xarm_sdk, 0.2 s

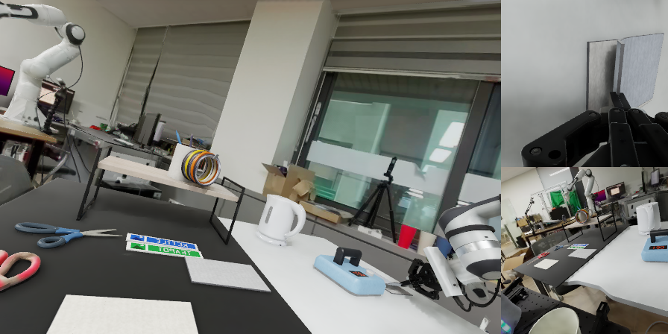R 508 -557 40, 72 -2 -69, 69 -5 72, 3. Camera 50 397 264, 88 -47 0, -44 -84 30
arm.set_servo_cartesian([508.2, -556.6, 39.7, 133.6, -1.2, 87.1])
arm.set_gripper_position(24)

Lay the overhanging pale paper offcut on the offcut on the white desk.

arm.set_servo_cartesian([502.9, -562.8, 33.4, 133.9, -0.3, 86.2])
arm.set_gripper_position(241)
